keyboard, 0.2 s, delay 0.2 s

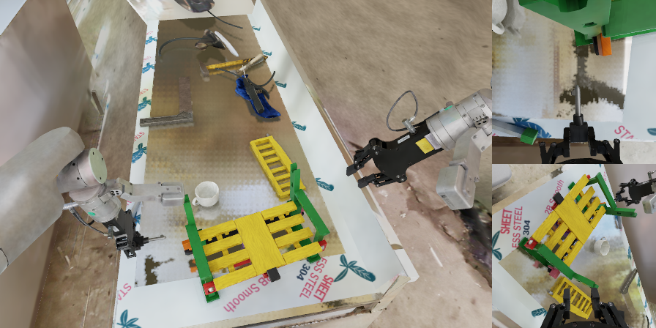R 206 422 369, -65 76 6, -71 -63 31, 27. L -249 624 350, 11 99 8, 22 5 -97, 23. Camera 694, 0 73 68, 100 0 0

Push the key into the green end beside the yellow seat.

R> x1 L> d3 f10 w8 k1 q8 x23
